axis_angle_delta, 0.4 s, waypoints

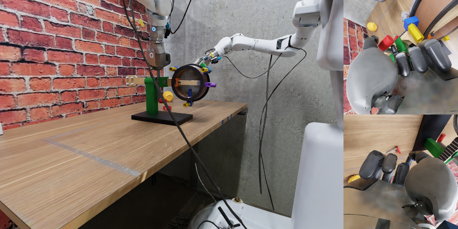R 556 -240 210, -8 56 -82, -90 32 31, 0, tips -52 -162 219, -56 -166 222, -30 -140 134, -6 -137 139, 10 -146 127. L 584 21 287, 9 -98 -19, -1 19 -98, 39, tips -62 146 219, -61 196 219, -28 153 120, -7 157 116, 12 161 110. Camera 28 820 242, 52 -83 -22, -85 -53 0

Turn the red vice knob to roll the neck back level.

right position: 0.0 0.0 0.0; rotation: 0.74 0.60 -0.32 0.2; thumb: -0.1 0.1 0.1; index: 0.0 0.0 0.0; middle: 0.0 0.0 0.0
left position: -0.1 -0.3 0.0; rotation: -0.91 0.42 0.01 0.1; gripper: 3.8; thumb: 0.0 0.0 0.0; index: 0.0 -0.1 0.0; middle: 0.0 0.0 0.0; ring: 0.0 0.0 0.0
